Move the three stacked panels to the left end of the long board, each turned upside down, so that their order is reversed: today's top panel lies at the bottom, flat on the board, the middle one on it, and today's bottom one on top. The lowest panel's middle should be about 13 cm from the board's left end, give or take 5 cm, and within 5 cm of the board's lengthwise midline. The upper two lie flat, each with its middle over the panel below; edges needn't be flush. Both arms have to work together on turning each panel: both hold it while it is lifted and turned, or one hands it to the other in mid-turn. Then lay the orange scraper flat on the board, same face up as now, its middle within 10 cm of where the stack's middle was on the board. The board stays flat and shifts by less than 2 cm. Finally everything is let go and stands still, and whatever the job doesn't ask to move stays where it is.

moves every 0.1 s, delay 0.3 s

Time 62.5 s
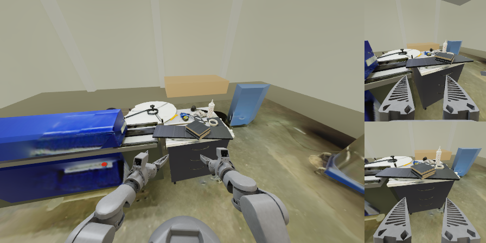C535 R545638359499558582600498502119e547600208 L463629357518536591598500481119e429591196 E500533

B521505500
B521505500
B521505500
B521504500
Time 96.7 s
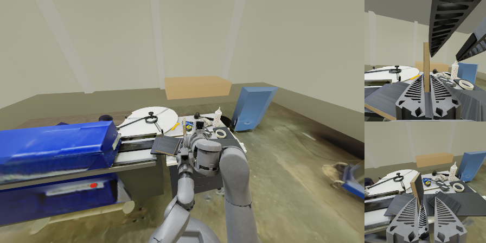C534 R522609371499554584600503499053e541605239 L503628382502502600597475499019e451608232 E500533

R525521509499495497500 L477516490501500465490
R519523517498494497500e530504511 L476518490501500465490
R510526532497493497500e528501529 L475520489500501465490
R505528543496492498500 L474522489500501465490
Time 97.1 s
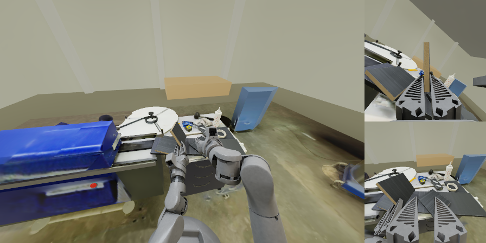C534 R533617372496555583600499506053e556608240 L494635379503502600572430499019e449607227 E500533

R503528550496491498500 L476523489500501467490
R504528552496491498500 L478523490500501468490
R504528553496491498500 L483521491500502474490
R504527553496491498500e538478553 L488517492500502479490
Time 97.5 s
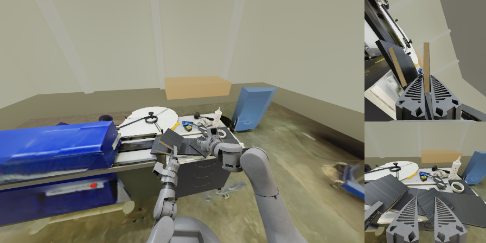C534 R535630387487561578598498518053e569607253 L483644376504502600529404500019e446606223 E500533

R506521547497492498500e531477547 L493512494500501486490
R510516543498494498500 L496509495500501492490
R507509530499496498500 L499505497500501496490
R505504521 L500502498
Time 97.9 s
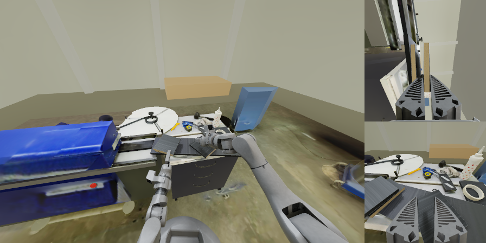C534 R535642404477566571595499531053e579601269 L478650374506501600503400501019e443606221 E500533

R502500511
R501500504e504496505
R500499502e504497503
R503499502
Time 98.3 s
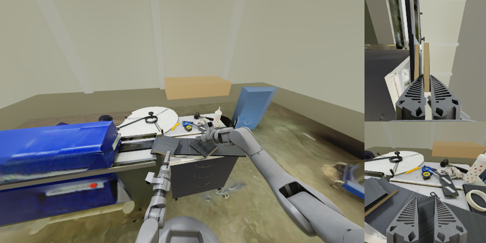C534 R536645410476567570594499533053e583598276 L478651373507501600500400501019e443606221 E500533

R501499502
hold
hold
hold
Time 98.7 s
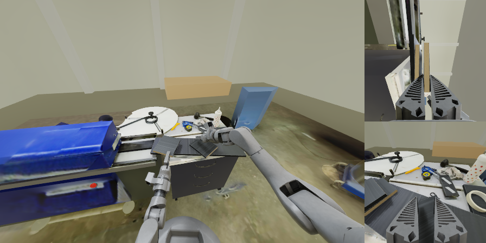C534 R536645411477567570594498533053e584597276 L478651373507501600500400501019e443606221 E500533

hold
R498501504498498500500 L498505500
R496502508498497499500 L497510501
R491504518496493498505 L498511501
R487507525494491497505 L500509501
R491502531495492497505 L501505501500499500528
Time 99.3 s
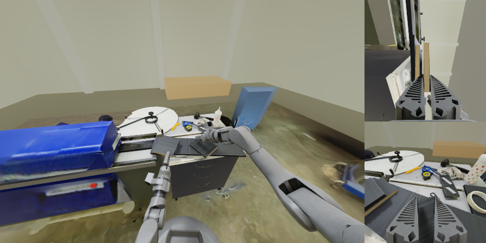C534 R534647412475569567593498537054e583593282 L477653373507501600500400501019e443606222 E500533

R489501530495493498500 L501501501500499500528
R493507520495496497500 L500500501500500500525
R496510513494498497500 L500501501500500501505
R496512505495499497500 L500501494
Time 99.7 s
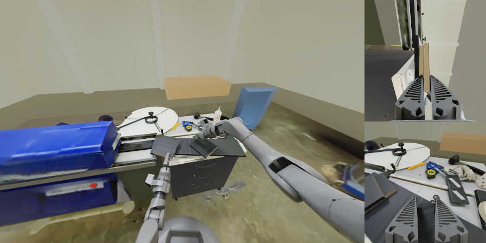C534 R531652420471576558588499547059e580586293 L477654373506501600500400501042e443606223 E500533

R497508504496500498500 L500502486
R501505497 L499502476
R506501492 L499501470
R513501487 L494496479499501500495
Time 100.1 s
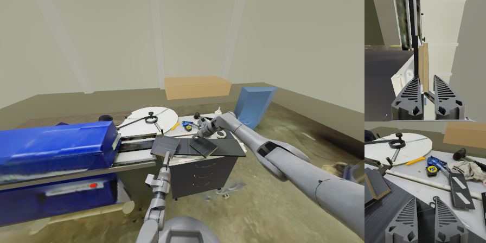C534 R531657423473581552588498548059e575580300 L477654371506500600500400500046e443606221 E500533

R518502484 L489491490499503500495
R520503483 L487489499499504500493
R521504483 L490490501499503500500
R521505482499502500500 L495494501
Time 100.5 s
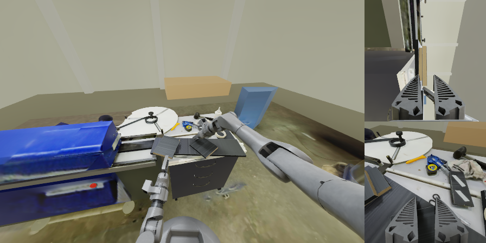C534 R534656420473581552588498548059e578581299 L474652364507500600500400500041e441603214 E500533

R521505481
R518505479499503500500 L500502500
R518505478499505499500 L500502500
R514505479498505499500
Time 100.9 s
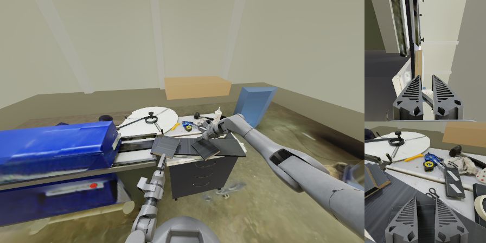C534 R541656414473581553588498547059e585584293 L472649364510501599500400501037e437602212 E500533

R511504481498504500500e511505487
R507498488501502501500e515503488
R506493495504500501500
R501485498507500504500
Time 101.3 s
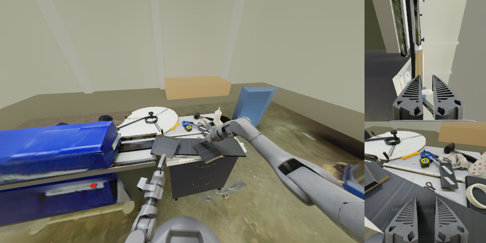C534 R546655408477581554591499541059e590588286 L472649364510501599500400501037e437602212 E500533

R501479499509500506500
R503484493508501509500
R504489488505501512500
R509497478501502517500
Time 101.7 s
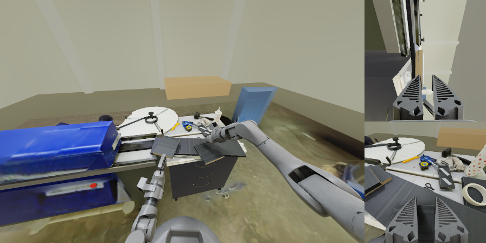C534 R547648408473573563591500540059e596590278 L472649364510501599500400501037e437602212 E500533

R512501472498503522500
R518505463496503528495
R521507457495504532495
R525509453494505534493
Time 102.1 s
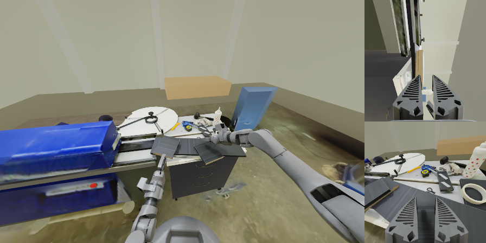C534 R549644402459563566591518538059e602592266 L472649364510501599500400501037e437602212 E500533

R524509451494505536500
R525508453494505537495
R525507454494505537500
R524504458495505535500
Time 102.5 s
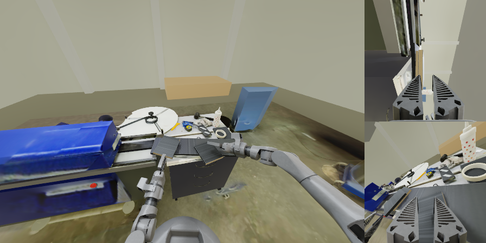C534 R558642384435536567568566531050e606595248 L472649364510501599500400501037e437602212 E500533

R523501462496505533500
R518503470495505527496
R512506475494504522500
R507513484492502517500
